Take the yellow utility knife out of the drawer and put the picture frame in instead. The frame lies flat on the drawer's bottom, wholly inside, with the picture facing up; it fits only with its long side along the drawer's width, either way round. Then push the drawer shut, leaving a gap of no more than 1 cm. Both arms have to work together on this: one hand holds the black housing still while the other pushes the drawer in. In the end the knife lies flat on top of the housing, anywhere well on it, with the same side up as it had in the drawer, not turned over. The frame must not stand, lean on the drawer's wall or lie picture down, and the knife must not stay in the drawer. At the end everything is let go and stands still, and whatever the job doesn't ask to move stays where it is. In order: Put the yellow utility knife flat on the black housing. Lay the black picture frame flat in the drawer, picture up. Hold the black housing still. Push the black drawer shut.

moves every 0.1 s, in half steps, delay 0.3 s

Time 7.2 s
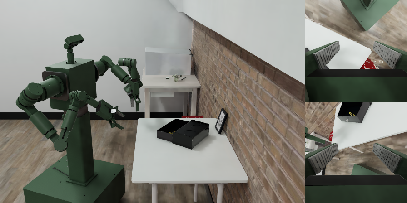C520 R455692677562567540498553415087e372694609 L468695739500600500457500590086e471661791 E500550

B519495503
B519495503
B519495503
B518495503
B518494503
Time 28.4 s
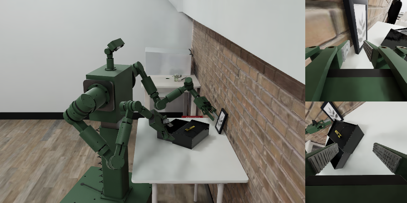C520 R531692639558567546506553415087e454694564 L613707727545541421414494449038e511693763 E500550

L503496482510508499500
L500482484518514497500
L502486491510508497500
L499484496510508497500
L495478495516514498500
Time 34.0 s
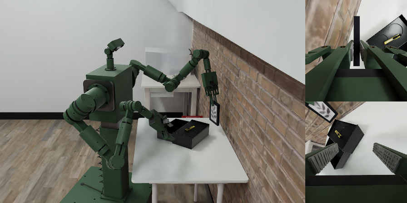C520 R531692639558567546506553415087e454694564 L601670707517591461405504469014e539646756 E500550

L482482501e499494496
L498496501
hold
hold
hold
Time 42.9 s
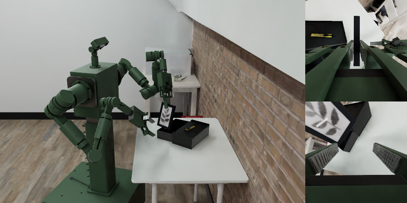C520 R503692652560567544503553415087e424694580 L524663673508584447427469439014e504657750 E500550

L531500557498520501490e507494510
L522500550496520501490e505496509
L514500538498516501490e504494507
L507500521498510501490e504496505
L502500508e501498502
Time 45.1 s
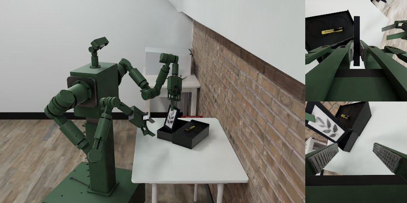C520 R503692652560567544503553415087e424694580 L534676691495584446415468458014e502665754 E500550

L488516495497476505490
L488518495495476506490
L489518497495476506490
L491512499497484503490
L494512500495488504490
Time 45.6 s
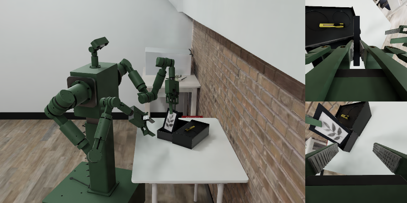C520 R503692652560567544503553415087e424694580 L532681690501583444423465447014e497673753 E500550

L494514500495486506490
L492512501497486505490
L496508499497490503490e495516512
L496508499497492503490e497518516
L496510501497490503490
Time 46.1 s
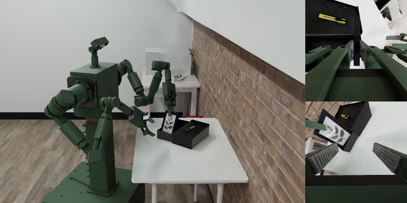C520 R503692652560567544503553415087e424694580 L530685690507581441434460437014e491680752 E500550

L496510499497488503490
L496508501497490503490
L496508501497492503490
L497506499
L499504498e504506511
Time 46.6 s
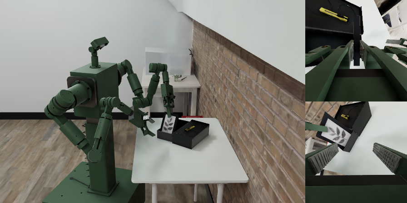C520 R503692652560567544503553415087e424694580 L529687690510579440442456432014e488684754 E500550

L500504500500498500490e504508513
L499506503
L498506501498498501490
L499506498
L500506500501496502490
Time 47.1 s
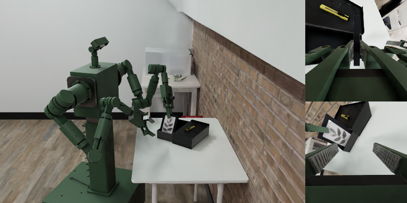C520 R503692652560567544503553415087e424694580 L528688690512579439444455431014e487686755 E500550

L500504500
L497504499
L498504501498498501490
L500504500
L500506500
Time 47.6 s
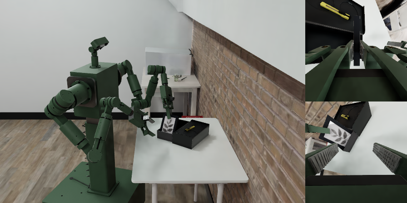C520 R503692652560567544503553415087e424694580 L528690690512578439446454429014e486687755 E500550

L500506500e504504511
L500504500e506504511
L500504500
hold
hold
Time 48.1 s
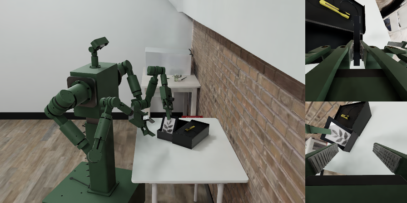C520 R503692652560567544503553415087e424694580 L528691690513578439447453429014e485689757 E500550

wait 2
R499502509500500500460 L504502499500500500506
R500506519499502503460 L506504498501502502500
R499508523499502504460 L506506500501502502514
R498506526499500503460 L508506499499500503514
R498508528497500503460 L508506499499502504511
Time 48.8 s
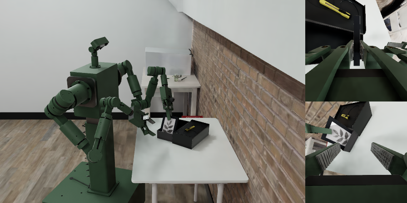C520 R503692653560567543503552415069e424694581 L528692690512578439447453430014e485689757 E500550

R500506519499500503475 L504504499
R500504519498502501493 L504504499501500502520
R499506523499502503500 L506506500501500502520
R498508528499500503500 L508506500501502502515
R500506519 L506504498
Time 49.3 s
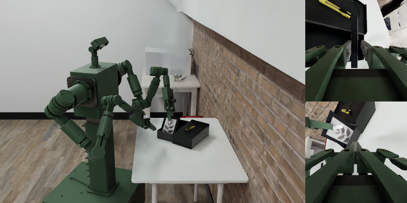C520 R503694659558570542500551414000e427693586 L530693690509578438447451430028e486688758 E500550

R497504518499500503500 L504506501501502502515
R497506524497502505500 L507512502501502504515
R500508527 L508512504501502504511
R500504519 L505508503
R497506518499500503500 L506512505501502502508
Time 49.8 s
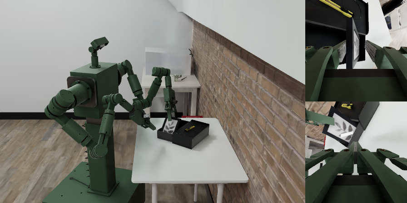C520 R502696666557572540498550413000e429692590 L532695689507579439448451431051e487688759 E500550

R499508523 L507520508501504504508
R500508527499502503500 L507522510502504506507
R498506520 L504514507
R498504520499500503500 L504514505501502504507
R499506523497500503500 L504520507501502504507
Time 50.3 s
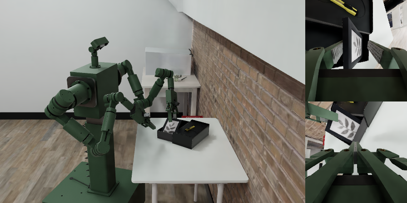C520 R502698672556574539496548413000e432691595 L533699691502580439448449431062e488688760 E500550

R500506525497502503500 L504522507503502503505
R499506517 L504518505
R498506520 L504514505501502502505
R497508524499500503500 L504520505503504503505
R498508526497500505500 L504522507504504505505
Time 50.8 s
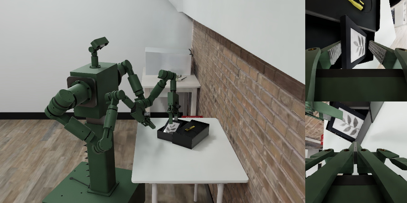C520 R502700677554576536494546412000e434689601 L535704693499581441448449431067e489688762 E500550

R500504519 L502514506
R500504519498502501500 L501514504502502499500
R499506523499502503500 L503516503504502501500
R498508526499500503500 L504516505504502501500
R500506519 L501510504
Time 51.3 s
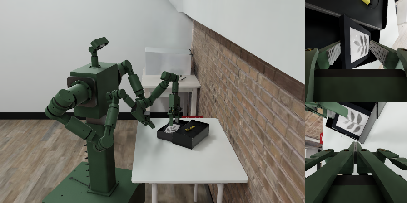C520 R501702683552578535493545411000e435688606 L536709694495582443448449432070e490688764 E500550

R500504519499502503500 L501512502504500499505
R501508523 L501514504506500500505
R500508525499500503500 L501514504506502500500
R498506515 L501508502
R505506515 L501508504504500499500
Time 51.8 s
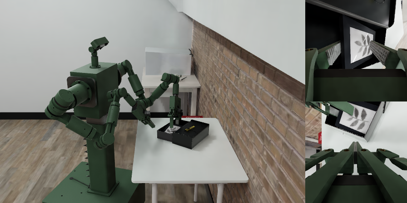C520 R501704689551579533491544410000e436686611 L536712695495584446447452430071e490689765 E500550

R510510520499500503500 L502512508508500498500
R508510518e513484507 L502512508508502498500
R512510517e513486500 L504508511511502496500
R517512514 L505504515513502496500
R514510510 L504502511511500496500
